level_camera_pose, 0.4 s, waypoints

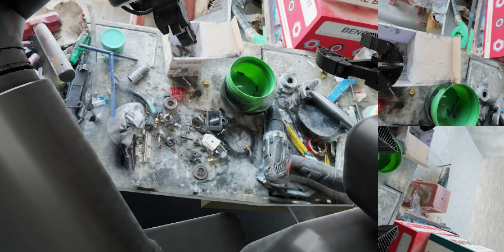R 381 460 392, -30 57 76, 92 -2 38, 105. L 113 596 468, 47 86 17, 22 7 -97, 4. Camera 702, 17 91 38, 98 -18 0
R595615348470557576592498538105 L528649367547586517522507403004

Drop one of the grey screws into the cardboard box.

L529655371548586518523508403000
